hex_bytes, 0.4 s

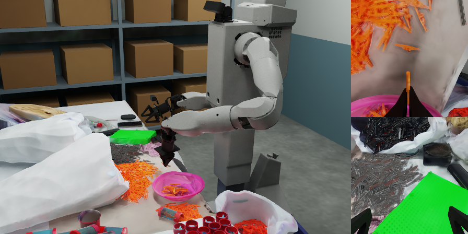R -174 741 2016, -88 37 -31, -34 -2 94, 89. L -48 813 1581, -11 98 18, 78 -3 63, 3. Camera 897, 0 34 94, 100 0 0

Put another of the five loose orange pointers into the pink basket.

80080080080080080002739E68B8688B381C57AFFF
